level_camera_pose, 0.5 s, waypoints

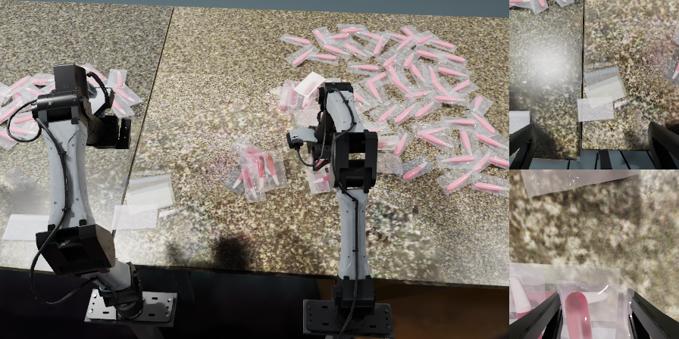R 173 1070 798, -21 96 -15, -15 12 98, 55. L -335 798 653, 1 89 46, 100 0 -3, 98. Camera 1102, 0 81 58, 100 0 0
R543768449479596485485512598055 L416699413501589546600500497098

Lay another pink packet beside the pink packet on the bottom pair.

R544767449479597485485512598049
